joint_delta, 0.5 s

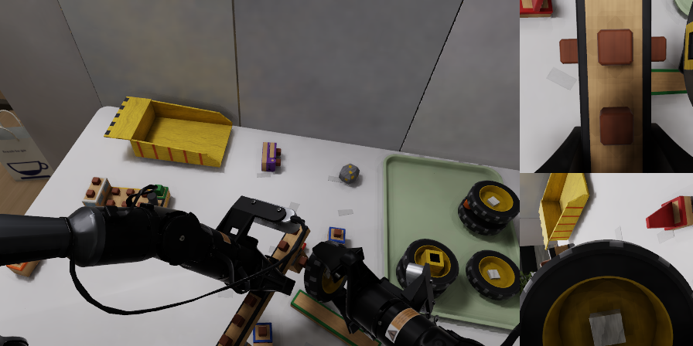R joints 44 86 -18 -4 -38 84, 245 -55 145, 61 67 -43, -21 -38 -90, 90. L joints -44 88 -43 -37 20 6, 222 29 130, 24 -52 -82, -36 -83 42, 31. Camera -20 -9 693, 61 14 -78, 22 -97 0

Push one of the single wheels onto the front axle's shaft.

R501534485485473513459 L500500500500500500469
